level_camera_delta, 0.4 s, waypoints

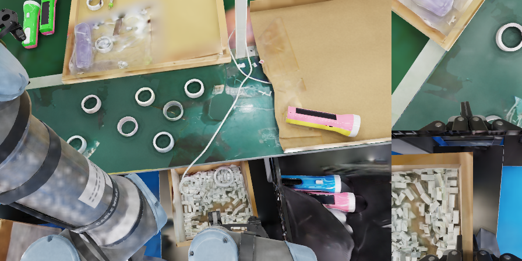R -51 817 74, -2 99 17, 12 17 -98, 12. L -533 640 448, 0 100 0, 65 0 -76, 1. Camera 763, -12 91 40, 99 13 0

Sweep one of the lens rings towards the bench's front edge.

R499501520500500500488 L500500500500500500499
